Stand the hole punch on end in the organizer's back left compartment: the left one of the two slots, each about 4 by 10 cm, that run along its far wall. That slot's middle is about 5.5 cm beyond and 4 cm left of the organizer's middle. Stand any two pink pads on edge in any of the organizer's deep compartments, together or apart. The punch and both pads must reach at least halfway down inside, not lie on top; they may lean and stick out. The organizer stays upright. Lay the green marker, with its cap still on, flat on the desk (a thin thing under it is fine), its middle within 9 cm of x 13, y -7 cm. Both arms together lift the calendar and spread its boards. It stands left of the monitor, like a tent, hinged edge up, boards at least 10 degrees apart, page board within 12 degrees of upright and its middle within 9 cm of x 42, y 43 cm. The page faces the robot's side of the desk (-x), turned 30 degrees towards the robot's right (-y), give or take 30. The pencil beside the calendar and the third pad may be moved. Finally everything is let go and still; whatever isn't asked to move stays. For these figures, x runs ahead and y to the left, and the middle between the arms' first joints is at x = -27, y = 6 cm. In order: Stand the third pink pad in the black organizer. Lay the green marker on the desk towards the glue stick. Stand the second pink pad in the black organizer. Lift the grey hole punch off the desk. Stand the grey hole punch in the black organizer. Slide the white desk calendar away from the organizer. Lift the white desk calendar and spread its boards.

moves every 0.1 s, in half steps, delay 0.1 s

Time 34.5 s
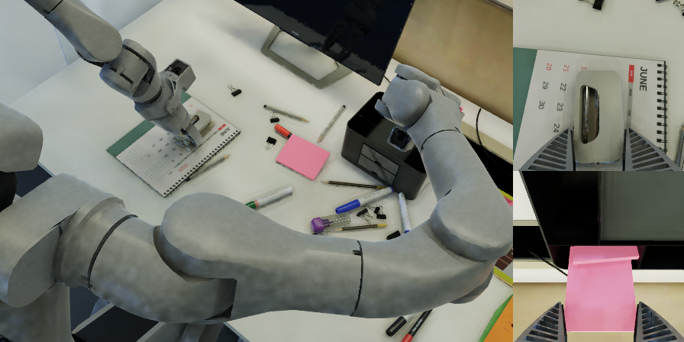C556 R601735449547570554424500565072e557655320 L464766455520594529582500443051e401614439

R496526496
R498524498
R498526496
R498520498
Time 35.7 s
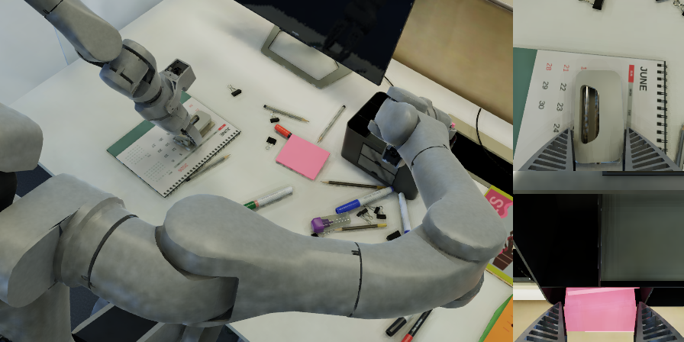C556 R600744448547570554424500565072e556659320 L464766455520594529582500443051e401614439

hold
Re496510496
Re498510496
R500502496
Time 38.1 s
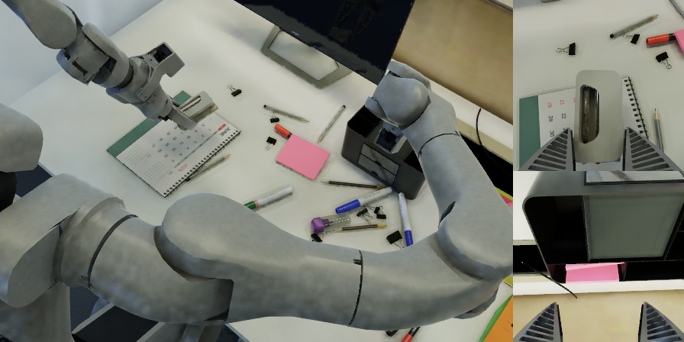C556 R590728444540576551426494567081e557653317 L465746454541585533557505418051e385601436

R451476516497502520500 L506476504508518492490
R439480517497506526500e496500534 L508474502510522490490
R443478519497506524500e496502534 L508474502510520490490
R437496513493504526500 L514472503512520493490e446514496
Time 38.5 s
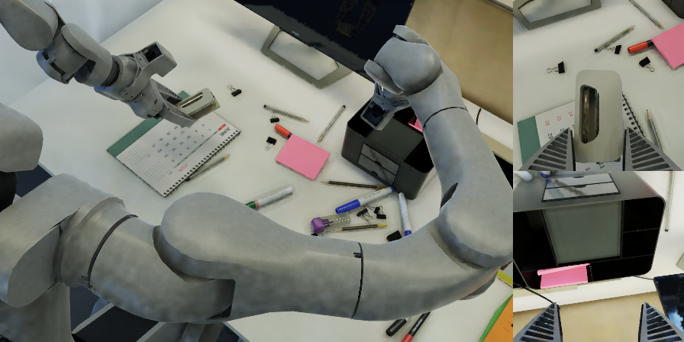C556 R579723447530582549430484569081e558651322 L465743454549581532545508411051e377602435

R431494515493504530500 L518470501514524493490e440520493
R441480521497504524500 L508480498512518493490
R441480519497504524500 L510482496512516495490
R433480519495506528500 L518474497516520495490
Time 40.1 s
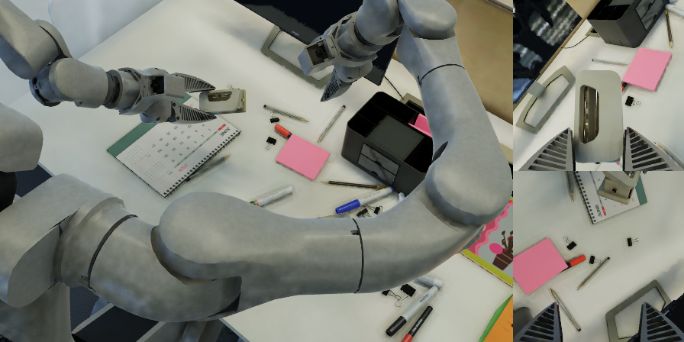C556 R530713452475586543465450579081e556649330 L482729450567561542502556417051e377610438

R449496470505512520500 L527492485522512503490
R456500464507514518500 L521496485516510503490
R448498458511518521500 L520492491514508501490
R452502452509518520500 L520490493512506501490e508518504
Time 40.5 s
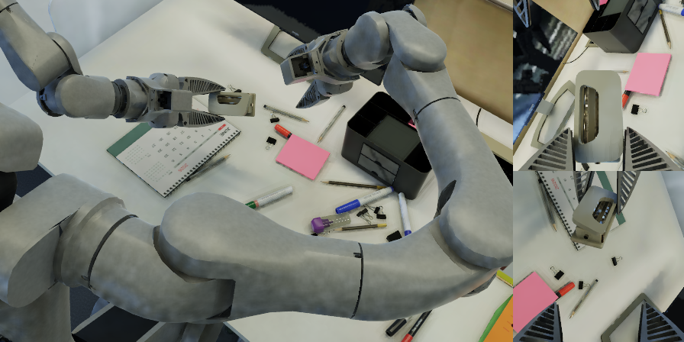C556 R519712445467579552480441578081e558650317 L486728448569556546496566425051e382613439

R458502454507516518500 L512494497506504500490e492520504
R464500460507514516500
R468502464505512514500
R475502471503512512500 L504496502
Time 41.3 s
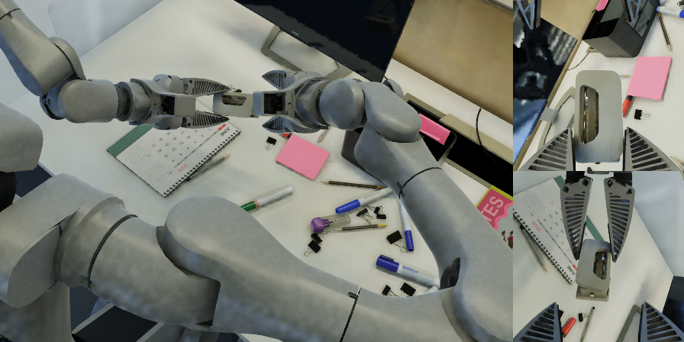C556 R507710435464569563501432574081e556649296 L487728447570555546494568427051e380617440

R489508485500504506500 L504496502
R490506490500504504500 Le480520501
R490506490500504504500 Le476522501
R490506490500504506500 L492508500
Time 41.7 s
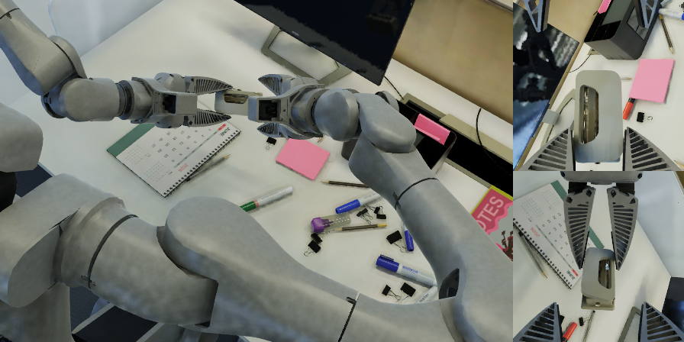C556 R506710433464567565503431573081e556649293 L488727447570555546494568427051e379619440

R492506490500504506500
R494506492
R496506494
R496514490
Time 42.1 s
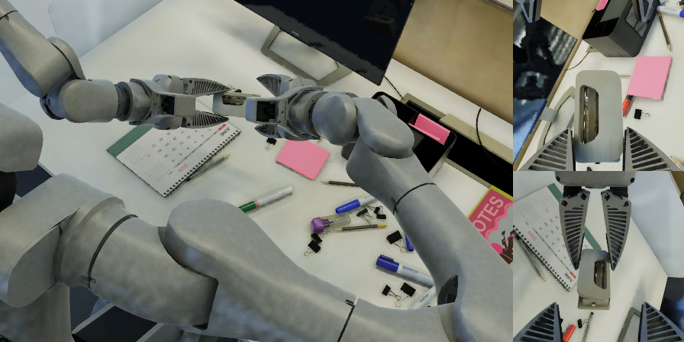C556 R505709433464566566505431572081e555650292 L488727447570555546494568427051e377620440

R496514490
R496514490
R496510494
R500506498e502492504
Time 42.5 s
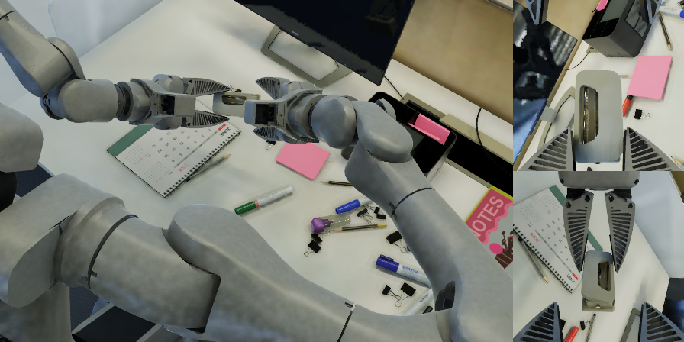C556 R504711432463566565506431573081e555651291 L487727447570555546494568427051e377620440

Re502492504
R504490506
R502496502
R498508496
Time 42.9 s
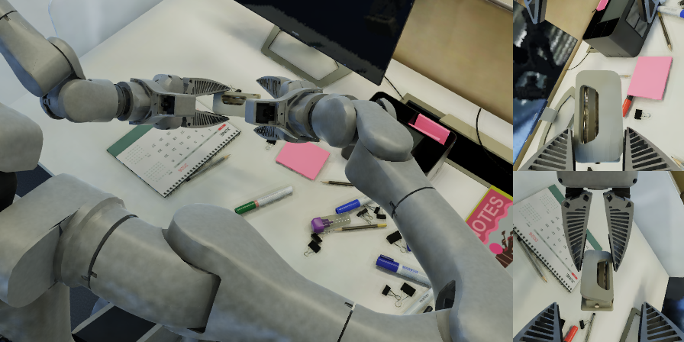C556 R505710432463566566506431572081e555651291 L488727447570555546494568427051e377620440

R498506496e502492504
Re502490504
Re504490504
Re502490504
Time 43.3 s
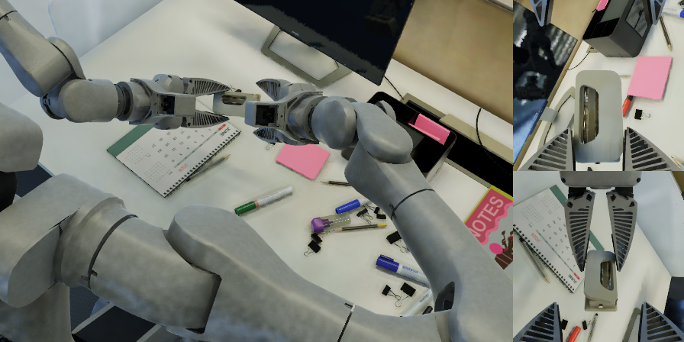C556 R504711432463566565506432573081e555652292 L488727447570555546494568427051e377620440

Re502490504
R498510510
R495520520
R491532530
R487538529
R487530523
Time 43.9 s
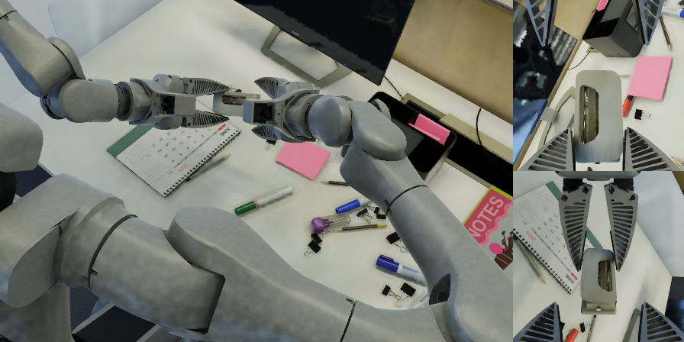C556 R503716437463566565506432573081e555656296 L488727447570555546494568427051e377620440

R487524519
R489522516
R489522514
R493518512e493528514
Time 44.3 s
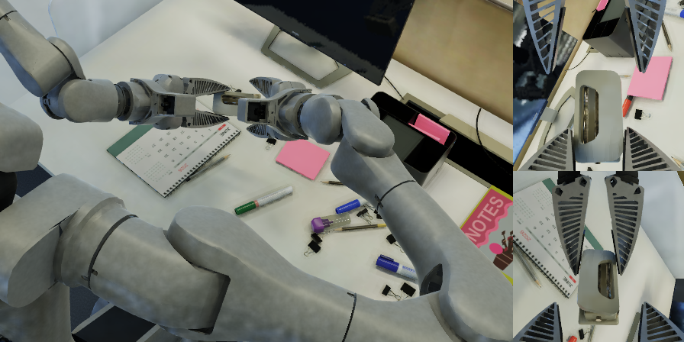C556 R501719440463566565506432573081e555660300 L488727447570555546494568427051e377620440

R496516510e492526510
R494516502
R498510502
R500506506
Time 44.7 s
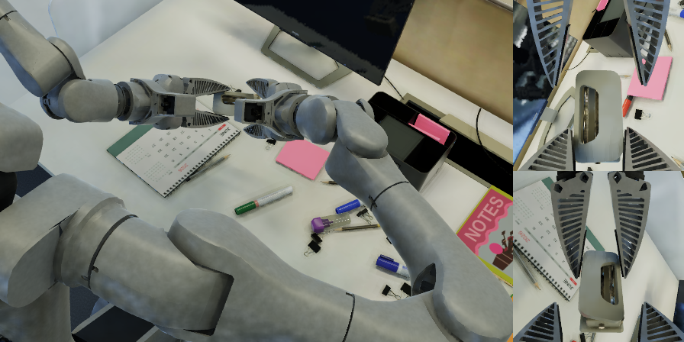C556 R500721442463566565507432573081e554663302 L488727447570555546494568427051e377620440

R500508508
R498510508
R498512504
R500510500
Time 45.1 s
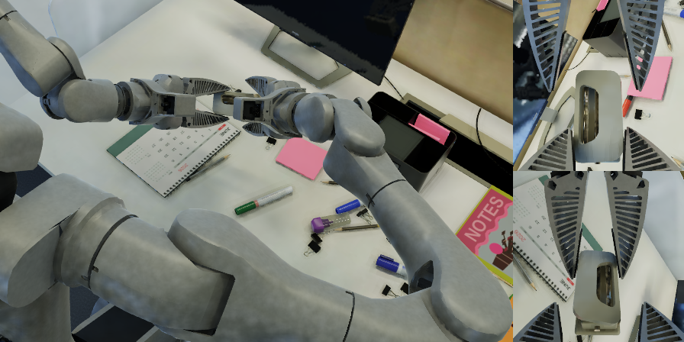C556 R499722443463566566507431572081e553664303 L488727447570555546494568427051e377620440

R502508498
R502506498
R500506498
R500506498
R500504498
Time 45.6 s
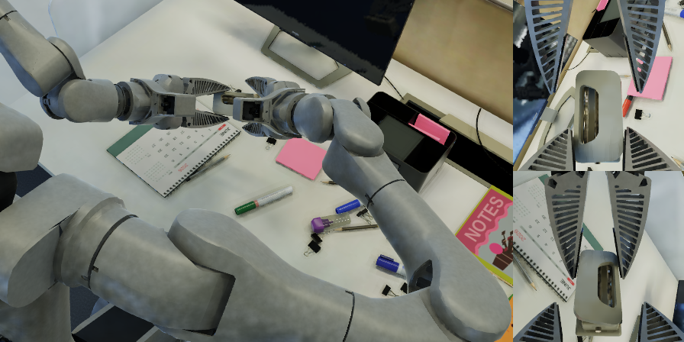C556 R499723443463566565506432573081e553665304 L488727447570555546494568427051e377620440

hold
hold
R500502500500500500460
R500502500500500500460
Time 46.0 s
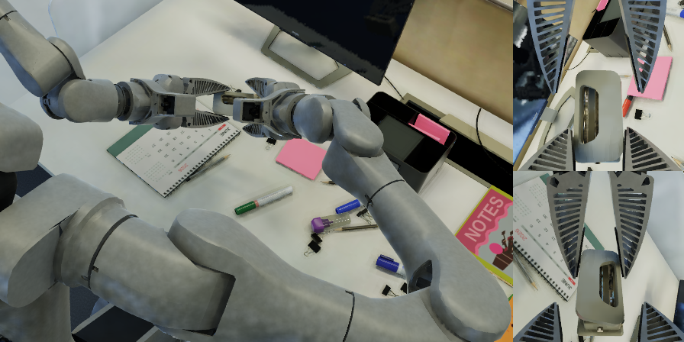C556 R499723443463566565506432573063e553665304 L488727447570555546494568427051e377620440

R500500500500500500471
R500500500500500500486
R500500500500500500486
R500500500500500500486
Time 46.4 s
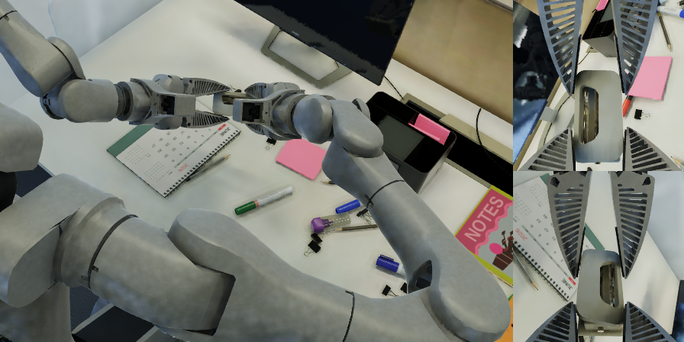C556 R499723443463566565506432573048e553665304 L488727447570555546494568427051e377620440

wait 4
L500498500500500500540
L500498500500500500540
L500500500500500500540
L500500500500500500527
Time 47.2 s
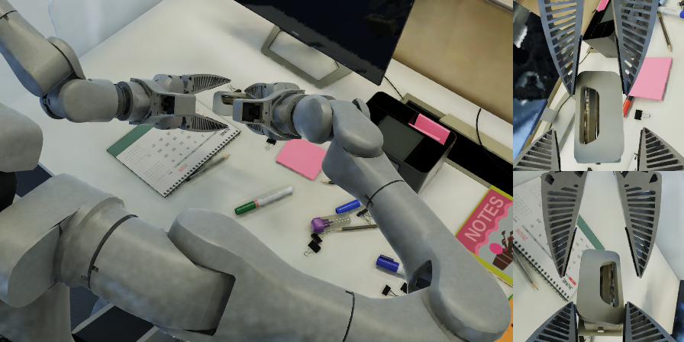C556 R499723443463566565506432573048e553665304 L488727447570555546494568427091e377620440

L500500500500500500518
L500500500500500500509
hold
hold
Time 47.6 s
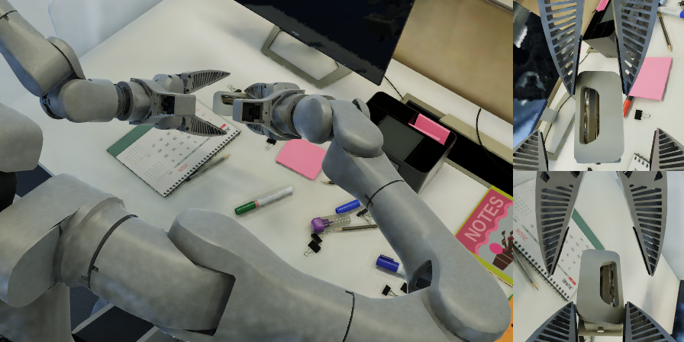C556 R499723443463566565506432573048e553665304 L488727447570555546494568427108e377620440

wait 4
L492494494
L484488489
R506496498 L467478482498498500500
R512494497 L455468480498496500500e435502485
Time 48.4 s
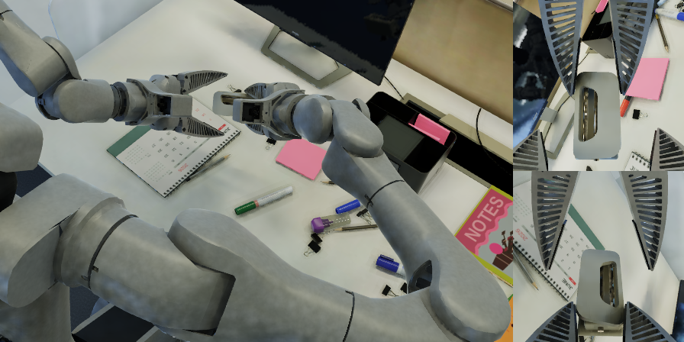C556 R499723443463566565506432573048e553664303 L484725445570556545494567426108e374620439

R535482490 L466484496492488502500e451510488
R555468485500500498490 L477510513484480505500
R550468492 L485520511486484505500
R556476503499496488490 L491524518484482505500
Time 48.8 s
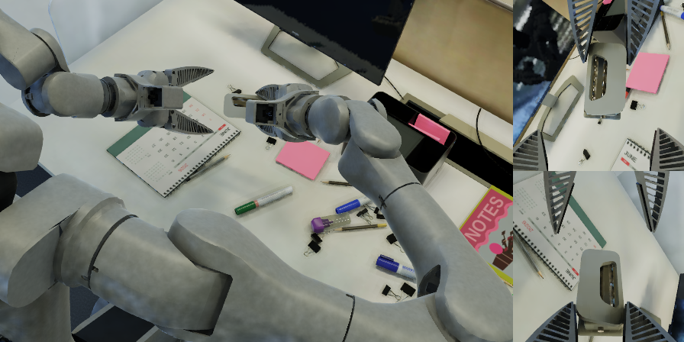C556 R507721440464567565505432573048e554662301 L480723446564560548501562421108e368620438

R566480509497492480490e501504518 L493534526478476505500e514508505
R549478516501494484490e499510516 L497522520486484503500e508512504
R537500512497494482490 L493530516486484505500
R553504516495490472490 L491536522480478507500
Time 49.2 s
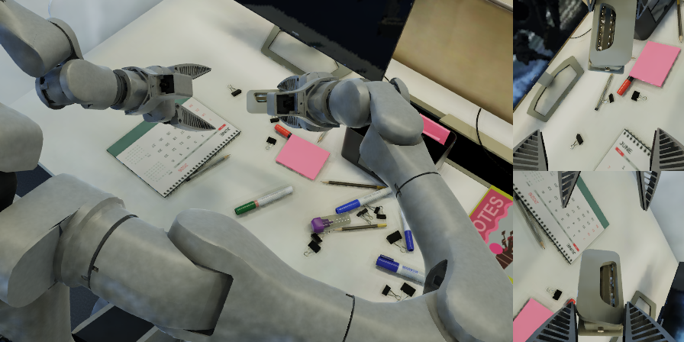C556 R518720441470574561493435576048e555661304 L479728450556568548510552415108e371620438

R543488522499492478490 L497522518486484503500
R541490522499492478490 L499522520486482503500
R557496523495490470490 L495532524478476505500
R543492520497492478490 L499522520486484503500
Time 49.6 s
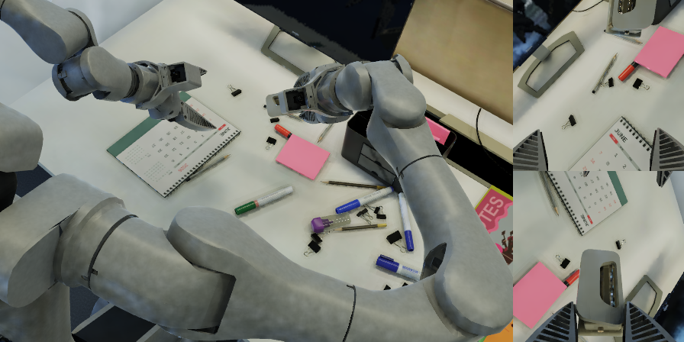C556 R529721444482580557477440577048e555662310 L478733455547575547521542412108e375619439

R541488522499490480490e496508536 L499522518486484503500
R559496523495488472490e496506542 L497532520478478505500
R541494520497492480490 L499522518484482503500
R539492522499492478490 L497522518484482505500
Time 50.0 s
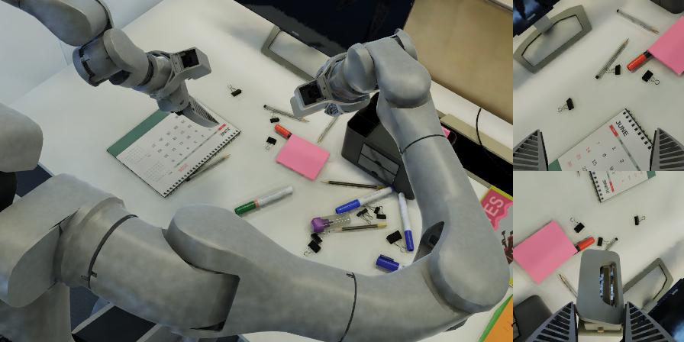C556 R539721448491584554463447576048e554663318 L477737459539581544531533411108e379619440

R559496523497490470490 L497530522480478505500
R541494518497492478490 L499522520486484503500
R543490520497492478490 L497526516484482505500
R559494523495490470490 L497530520478478505500e540490500
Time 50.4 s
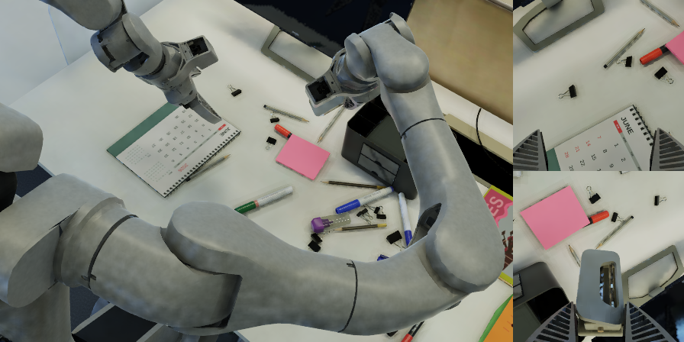C556 R549722451503586551451457575048e554662323 L476742463531587539543524413108e383618440

R543492520497492478490e503478526 L499522518486484503500e532488499
R541490520497490478490e503476526 L501516522486484503500
R563484527497490470490 L499526522480478505500
R545486522499492478490 L499520518486482503500
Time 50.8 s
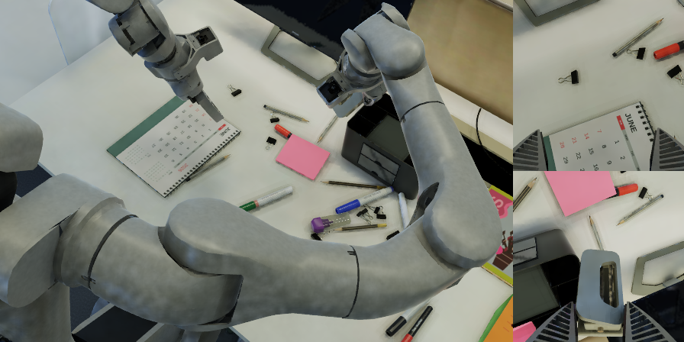C556 R560722454517586549439470573048e554660329 L476746468523592531554515417109e389617440

R541492520497492478490 L499524516484482503500
R555494523495490472490 L497528518480480505500
R543492520497492478490 L499522516484484505500
R533492518499494482490e501482516 L500520510486486503500
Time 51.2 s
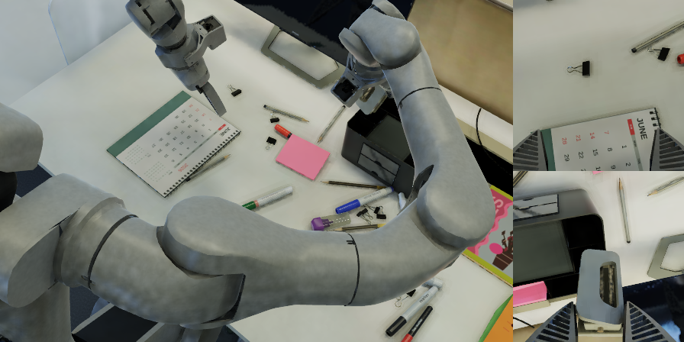C556 R569722457528583548431483570048e553658333 L475750472517596524564508423109e396619440

R535494516499494482490e501482514 L500520508486486501500
R537484520499494484490 L500518508488488503500
R527486517499494488490 L500516504490490504500
R519492513498496490490 L502512502492492502500
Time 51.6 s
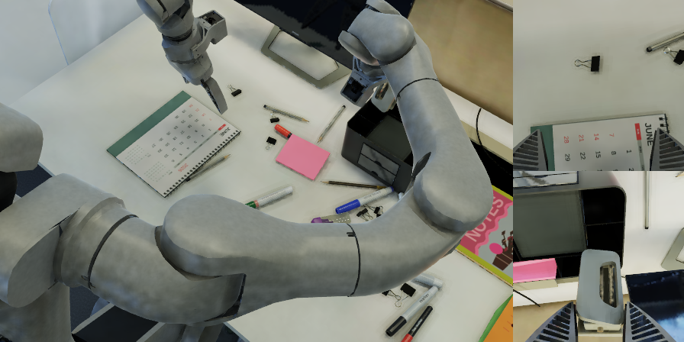C556 R576722459535581547427492568048e553656336 L475753475513597518570504429109e401621440

R518494509500496490490 L502510500492494500500
R514496509500496492490 L502508498494496500500
R510496506498498494490 L502508498494496502500
R510494506498498494490 L502508496494496502500
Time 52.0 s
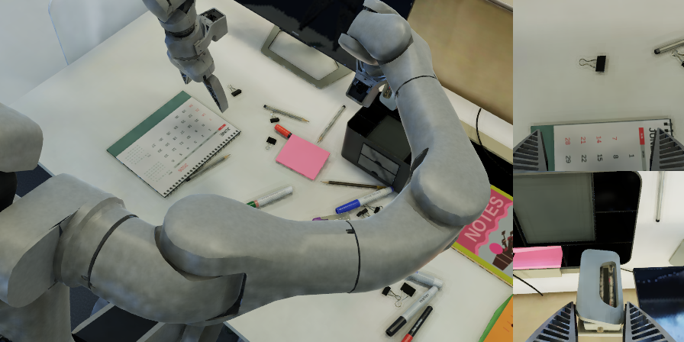C556 R579723460538579547426496567048e552656337 L474755476512598516573502431109e404622439

R512492507500498494490 L502506496494496500500
R512494505500498494490 L502506494494496500500
R508496504e504486502 L502506496
R504496504e504486502 L504504494
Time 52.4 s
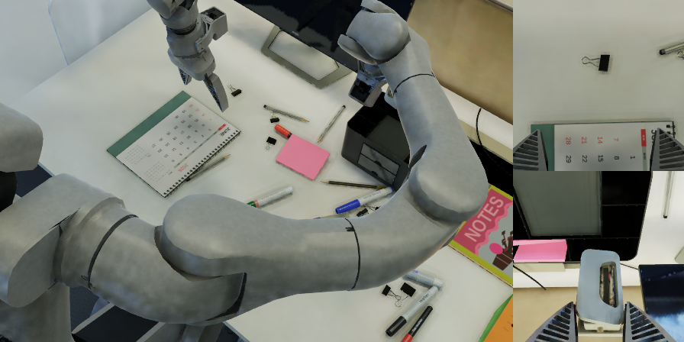C556 R581724460541578547425500566048e552656338 L474755477511598514574501433109e406623439

R504486508 L504504492
R502490504 L502502492
R500494504 L502502494
R498494504 L502502494
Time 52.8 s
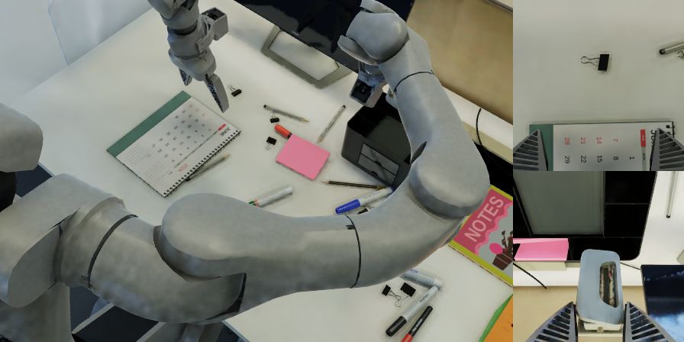C556 R581722461541578547425500566048e553655338 L475756476511598513574500433109e406623439

R498496502
R498496502
hold
hold
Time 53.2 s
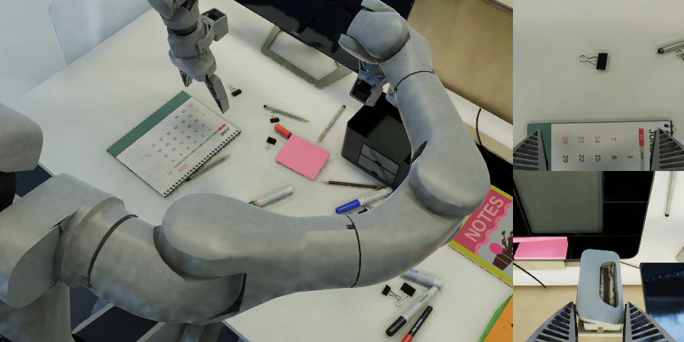C556 R581722461541578547425500566048e553655338 L475756476511599513574500433109e407622438

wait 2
Le518478493
Le539458484
L510486510e551446474
L510486510e541458478
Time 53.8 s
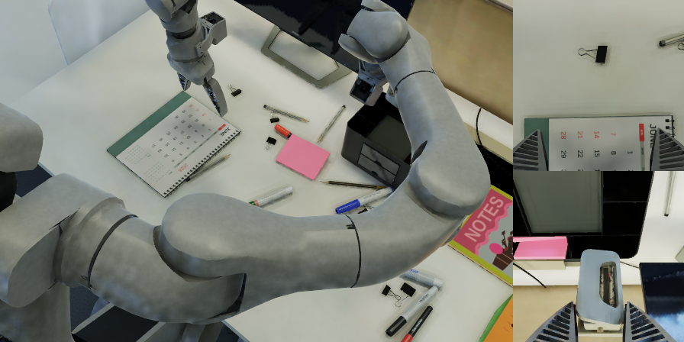C556 R581722461541578547425499566048e553654338 L474757475510599512574500433109e410619437

L510488508
L508492506
L502496504
L500498506
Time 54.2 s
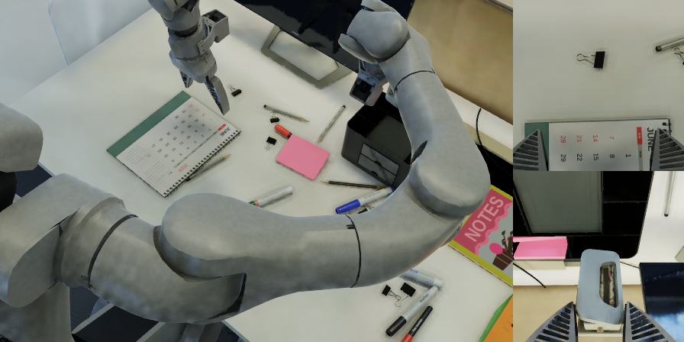C556 R581722461541578547425499566048e553654338 L475756476511599512574500433109e414616435

L500498504
hold
hold
hold
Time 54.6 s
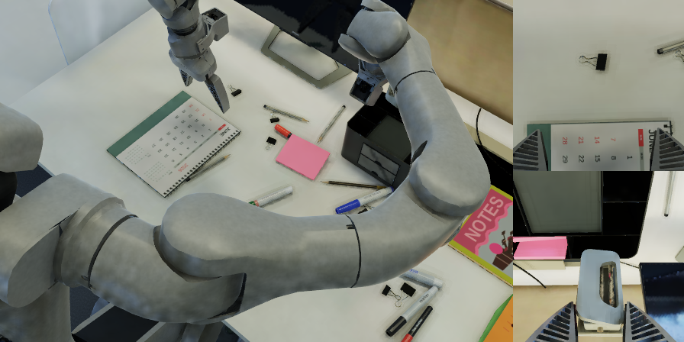C556 R581722461541578547425499566048e553654338 L475756476512599513574500433109e415615435

hold
hold
R498510500498498498490 L504506504
R496518500496498496490 L506514508
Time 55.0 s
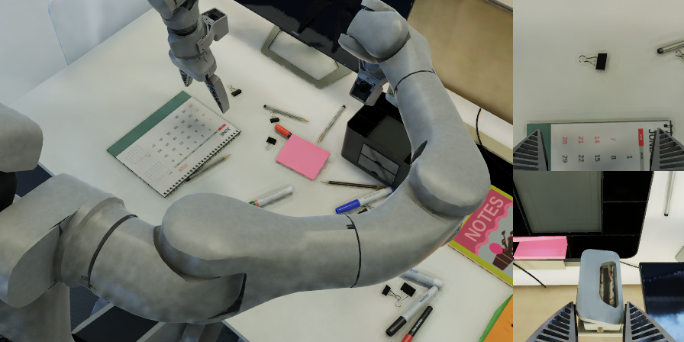C556 R581722462541578547425499566048e553655338 L475756476512598513574500433109e416616435

R498522498 L511530515
R502528494 L515542521500500500500
R506526496 L511550517
R506526498 L504552508
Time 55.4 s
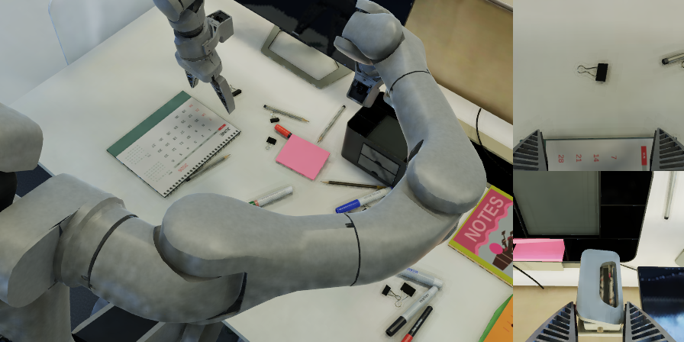C556 R580724462541578547424501565048e552656339 L479762480513598513575499434109e420622433

R506524498500500496490 L500540502
R506524498 L496528500
R500524496502498496490 L494516500
R498522494506498494490 L492512502
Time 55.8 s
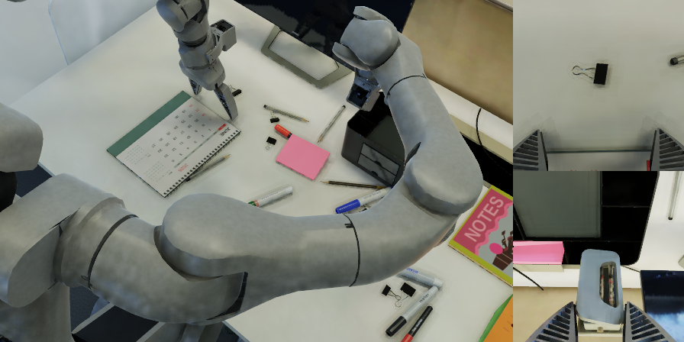C556 R581726463543576548424502565048e552657338 L479768480513598512575499434109e423627432

R497526488506500492490 L494508504
R497530486506500492490 L496506504
R499538488504500494490 L496504504
R500548490502500496490 L496502504
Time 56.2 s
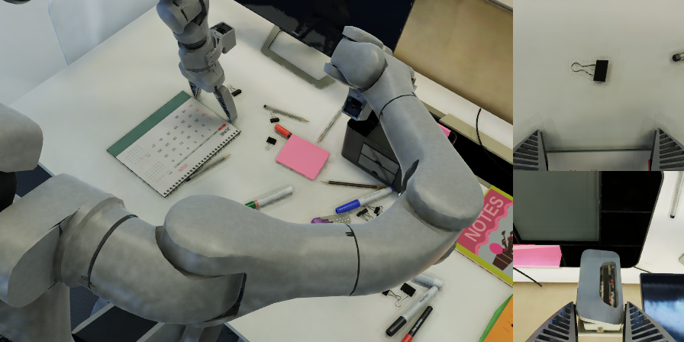C556 R580730462546571552424502565048e552661334 L479769480512598512575499434109e423628432

R498554492 L496502504
R498554494 L496502504
R500542494 L496502504
R500534496 L498502502
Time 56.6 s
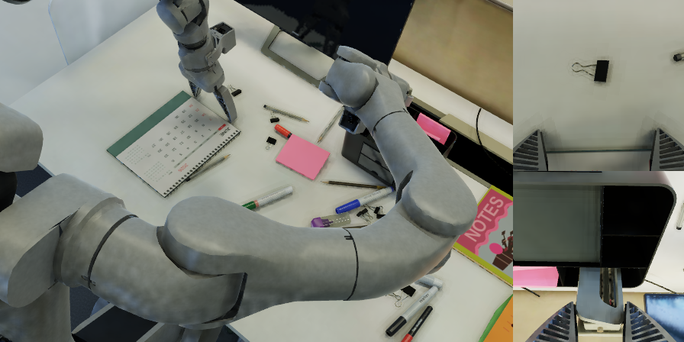C556 R580737461547571553424502565048e551664333 L479769480512598512575499433109e423628432

R500532496
R500532496
R502530494
R502526496
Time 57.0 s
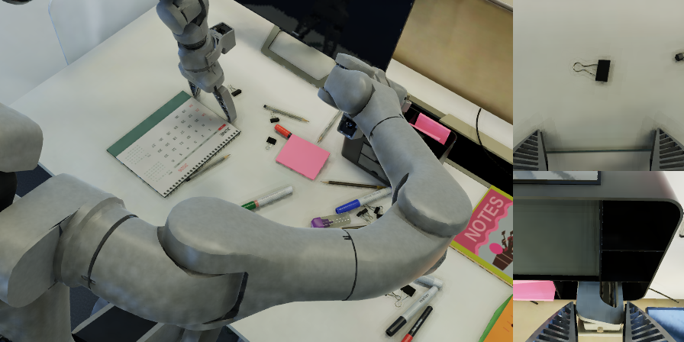C556 R580741462547571553424502565048e550665333 L479769480512598513575499433109e423628432

R502520494
R500518496
R500520496
R500522496
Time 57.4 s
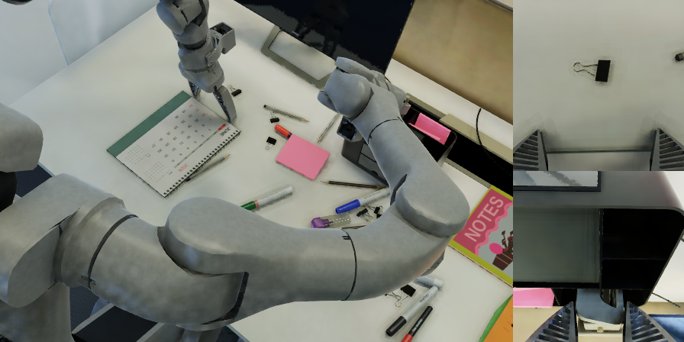C556 R580743462547571553424502565048e550666333 L479769480512598513575499433109e423628432

R502522494
R502518494
R502514494
R500510496
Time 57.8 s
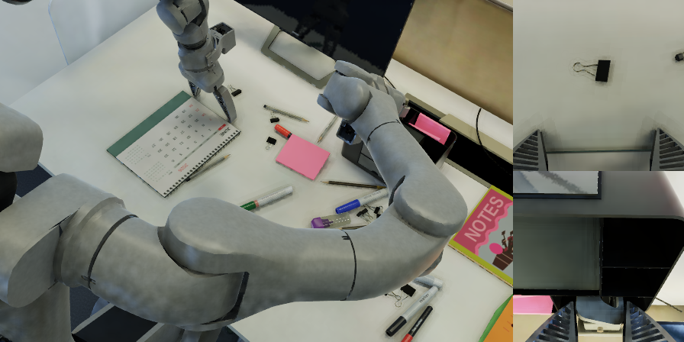C556 R580744462547571553424502565048e549667333 L479769480512598513575499433109e423628432

R502510496
R500506498
R500504498
hold
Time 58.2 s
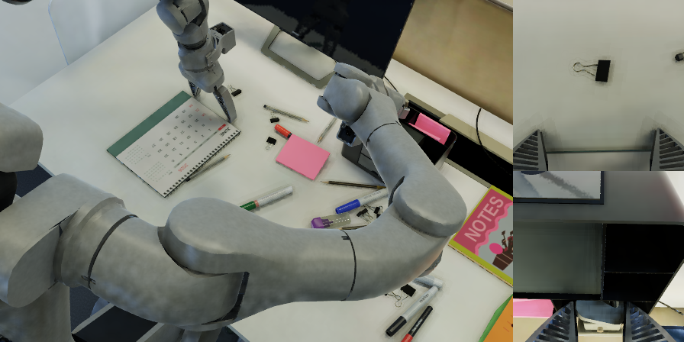C556 R580745461547571553424502565048e549667333 L479769480512598513575499433109e423628432

hold
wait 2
R500500500500500500518 L496500498
R500500500500500500518 L494500496
R500500500500500500514 L488498491
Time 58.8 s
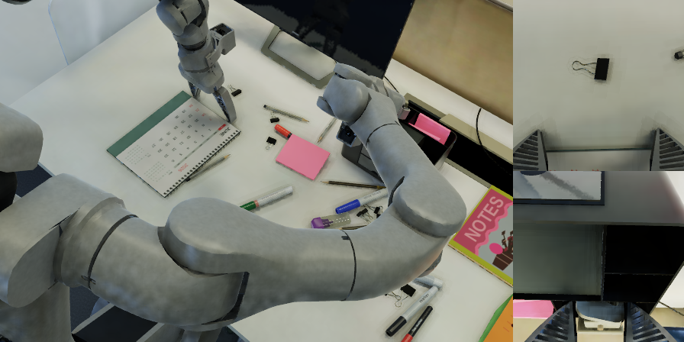C556 R580745461547571553424502565062e549667333 L478769479512598512574499433109e422627433

L485498487
R494474494 L479500479498498502500
R489448487 L477500475
R483428483500502504500 L477498475498498502500
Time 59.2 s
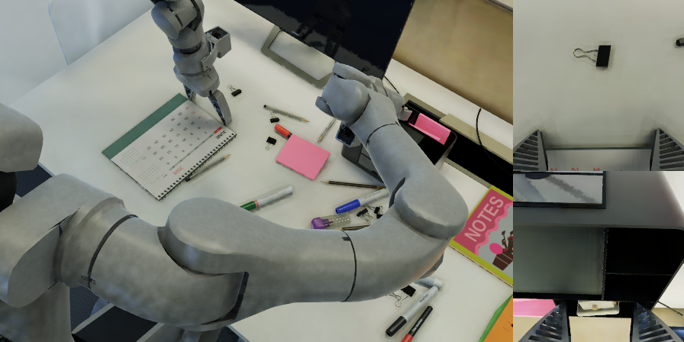C556 R579742459547571552424503565064e550666332 L475769476511599513574500433109e419625434

R481420485500504506500 L479498475
R486440491 L487498481496498502500
R474460489499504512500 L485498479
R457470480495510522500 L479498475
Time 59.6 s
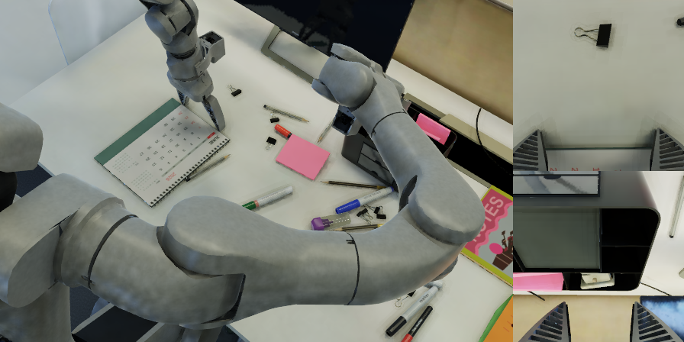C556 R574733456544574550425499567064e553661331 L471769473510599512575501434109e415623436

R447476480495514528500 L475500471
R441484481493514532500 L477498473
R439490479492516534500 L477498473
R441488481492518534500 L477498473
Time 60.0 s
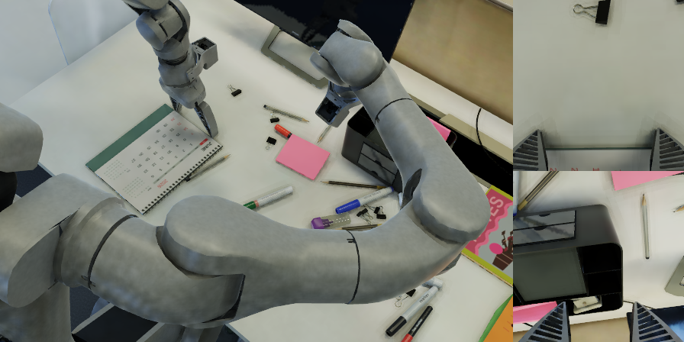C556 R562731450531586541434488574064e553659332 L467769467510599511575500433109e411620437

R441492479492518534500 L477498473
R441492479492516536500e508472506 L477498473
R441492479492516536500e510468502 L475498473
R449484484495518532500 L475498475
